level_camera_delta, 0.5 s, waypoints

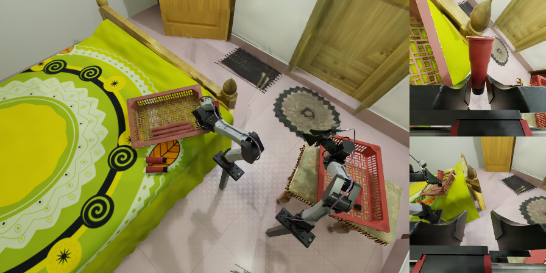R 588 979 569, -53 -2 85, 82 25 52, 62. L 77 1016 721, 35 39 85, 88 -45 -15, 34. Camera 1220, 0 87 49, 100 0 0

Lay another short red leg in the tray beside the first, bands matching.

R449476510517480503499 L658476516538556495466
